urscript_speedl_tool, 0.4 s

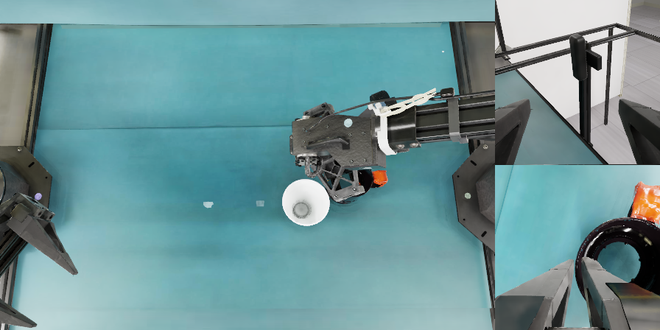R 161 727 222, 43 89 15, 29 2 -96, 2. L -236 517 -4, 82 4 -57, -57 1 -82, 65. Camera 810, -1 96 28, 100 1 0

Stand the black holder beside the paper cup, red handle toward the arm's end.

speedl(in_tool([0.000, 0.002, 0.001, 0.00, 0.00, -0.01]), a=5) # right
rq_move(255) # right
speedl(in_tool([0.001, 0.000, 0.000, 0.00, 0.00, 0.00]), a=5) # left
rq_move(0) # left
